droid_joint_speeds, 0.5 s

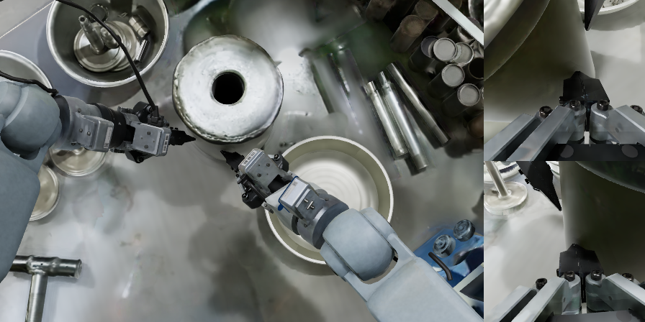R joints -69 63 -1 88 11 -13 -12, 429 -45 122, 61 53 -58, 66 -75 1, 0. L joints 31 -69 14 -55 15 -24 64, 463 6 125, -7 -70 -71, -90 36 -26, 0. Camera 256 -44 1160, 15 -3 -99, -17 -99 0

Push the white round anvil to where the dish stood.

[-0.02, 0.00, -0.03, 0.01, 0.01, -0.02, -0.04, 1.00, 0.04, 0.05, -0.01, -0.04, 0.01, 0.01, 0.03, 1.00]
